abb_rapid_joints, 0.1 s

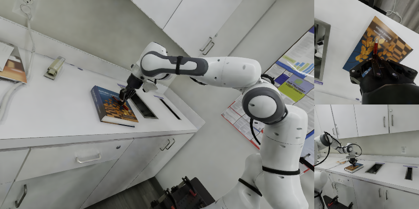R joints 37 38 -26 -89 17 122 -16, 667 195 62, -1 -2 -100, -37 93 -1, 11. Camera 167 750 404, 48 -83 -30, -59 -56 58
MoveAbsJ [37.4,37.8,-25.9,-89.1,17.4,121.5,-15.9], vmax, fine, tool0;
g_MoveTo 11.3;

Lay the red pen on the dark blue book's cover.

MoveAbsJ [36.4,38.8,-25.0,-88.5,18.2,122.7,-16.6], vmax, fine, tool0;
g_MoveTo 0.0;
